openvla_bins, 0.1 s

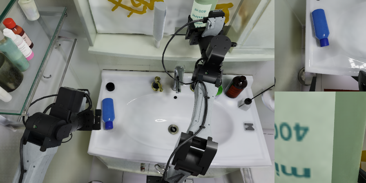R 228 -266 669, -12 -94 31, 99 -12 1, 75. L -188 92 674, 5 2 100, 100 2 -5, 98. Camera 940, -4 -51 -86

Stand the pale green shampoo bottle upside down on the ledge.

128 129 129 128 128 128 177 128 128 128 128 128 128 255
